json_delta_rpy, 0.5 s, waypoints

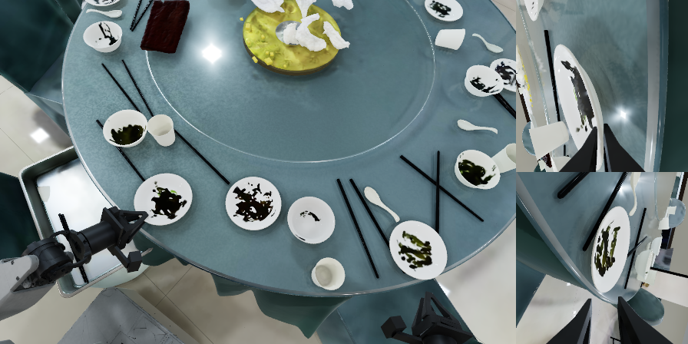R 650 -547 67, 82 27 -50, 47 15 87, 23. L 438 94 27, 79 -15 -59, -58 8 -81, 6. Camera 421 -213 737, 36 19 -91, 57 -82 5

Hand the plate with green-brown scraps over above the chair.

{"right": {"grip": 0.27}, "left": {"position": {"x": -1.5, "y": -0.1, "z": 18.4}, "rotation": {"roll": 0.0, "pitch": 0.3, "yaw": 0.0}, "grip": 0.00}}
